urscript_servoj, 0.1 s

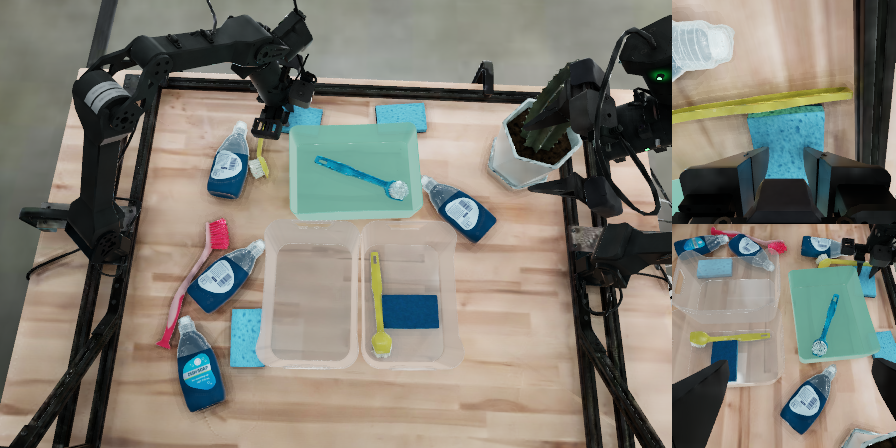R joints -25 67 97 -81 -17 -19, 59 -220 364, 0 68 -73, 100 0 0, 79. L joints 47 125 91 -51 8 58, 294 145 21, -4 -19 -98, 98 -20 0, 29. Camera -221 19 939, 30 1 -95, 5 -100 0
servoj([-0.4316, 1.1621, 1.6901, -1.4177, -0.2880, -0.3278]) # right
rq_move(3) # right
servoj([0.8228, 2.1871, 1.5801, -0.8983, 0.1423, 1.0138]) # left
rq_move(161) # left

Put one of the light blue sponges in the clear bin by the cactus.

rq_move(1) # right
servoj([0.8226, 2.1760, 1.5901, -0.9219, 0.1408, 1.0098]) # left
rq_move(164) # left
